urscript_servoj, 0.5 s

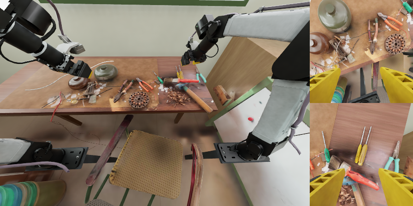R joints 18 122 108 -49 1 3, 498 -245 139, 43 13 -89, 25 -97 -2, 69. L joints -14 83 78 -64 4 5, 312 315 206, 33 -15 -93, -33 -94 3, 84. Camera -22 -3 459, 56 -3 -83, -3 -100 1
servoj([0.3067, 2.1360, 1.8924, -0.8629, 0.0144, 0.0582]) # right
rq_move(67) # right
servoj([-0.2377, 1.4476, 1.3569, -1.1158, 0.0712, 0.0879]) # left
rq_move(26) # left

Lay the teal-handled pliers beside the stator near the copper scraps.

servoj([0.1803, 2.1180, 1.9047, -0.9283, 0.0001, 0.0135]) # right
rq_move(66) # right
rq_move(24) # left
